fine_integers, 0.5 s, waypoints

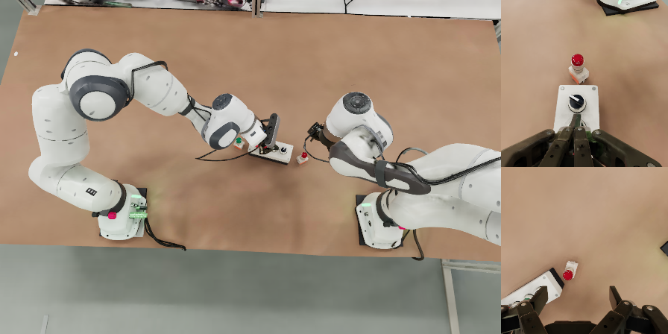R 197 -255 189, 1 0 -100, -69 -72 0, 87. L 230 -93 89, -13 -56 -82, -98 22 1, 0. Camera -169 1 1180, 28 0 -96, 4 -100 1
19660,-25539,18948,-29116,11761,-125,8700,23029,-9326,8874,16412,-20372,5020,2

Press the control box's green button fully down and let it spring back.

19806,-25381,18798,-29167,11795,-74,8748,23179,-9166,8271,16297,-20506,5104,0
